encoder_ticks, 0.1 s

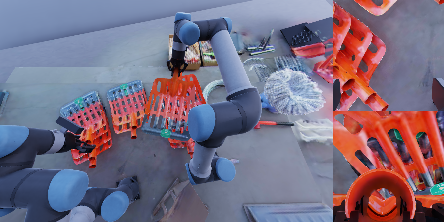R joints -187 -57 56 -63 -82 19, 620 -208 281, -42 18 -89, -45 -89 3, 26. L joints -198 -117 111 -85 -90 25, 329 339 354, 2 0 -100, -68 -73 -2, 85. Camera 209 -26 897, 29 -8 -95, -27 -96 0
-74,1398,2684,1333,1110,2267,26,-204,718,3312,1079,1028,2333,85

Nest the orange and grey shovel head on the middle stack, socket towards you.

-71,1372,2727,1304,1156,2349,0,-199,720,3307,1081,1027,2338,85
